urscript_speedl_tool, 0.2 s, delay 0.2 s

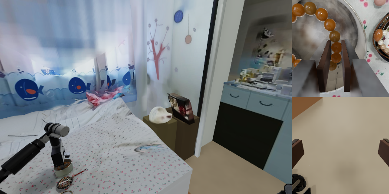R 472 697 352, 0 96 28, 100 1 -2, 74. L -517 682 598, 1 100 1, 53 0 -85, 10. Base. Camera 747, 0 33 94, 100 0 0

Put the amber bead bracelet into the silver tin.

speedl(in_tool([0.000, 0.000, 0.000, 0.00, 0.00, 0.00]), a=5) # right
rq_move(0) # right
speedl(in_tool([0.001, -0.002, 0.036, 0.00, 0.00, 0.00]), a=5) # left
rq_move(237) # left
set_base([0.000, 0.000, 0.00])
